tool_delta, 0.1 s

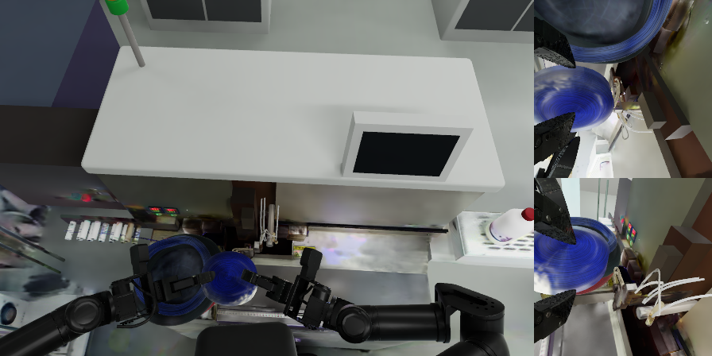R -52 1058 249, -64 62 44, 67 74 -7, 66. L -172 1060 246, 68 63 38, 68 -73 -1, 65. Camera 1342, 0 88 47, 100 1 0

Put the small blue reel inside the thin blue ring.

R485472510505497498494 L495509492494498500495
